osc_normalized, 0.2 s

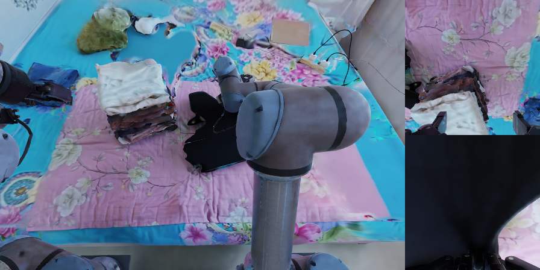R 673 -226 68, 14 -45 -88, 96 29 0, 12. L 375 362 429, 48 -1 -88, 1 100 -1, 88. Camera -5 -3 828, 57 -2 -82, -1 -100 1

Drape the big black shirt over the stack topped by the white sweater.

[0.002, -0.002, -0.002, 0.000, 0.000, 0.000, 1.00, 0.000, 0.000, 0.000, 0.000, 0.000, 0.000, -1.00]
